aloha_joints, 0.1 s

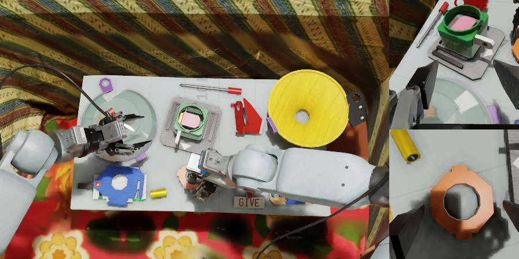R joints 4 55 -85 100 59 -31 -1, 348 9 26, 8 42 -90, 98 -19 0, 88. L joints 64 -43 -12 -97 -11 8 47, 438 144 121, 38 -72 -57, -92 -37 -14, 62. Camera 117 -5 1316, 27 2 -96, 7 -100 0
[1.126, -0.757, -0.216, -1.688, -0.200, 0.133, 0.824, 0.61, 0.078, 0.959, -1.491, 1.738, 1.029, -0.544, -0.024, 0.87]

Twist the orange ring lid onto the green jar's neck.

[1.126, -0.757, -0.216, -1.688, -0.200, 0.133, 0.824, 0.62, 0.095, 0.985, -1.533, 1.719, 1.058, -0.512, -0.007, 0.87]
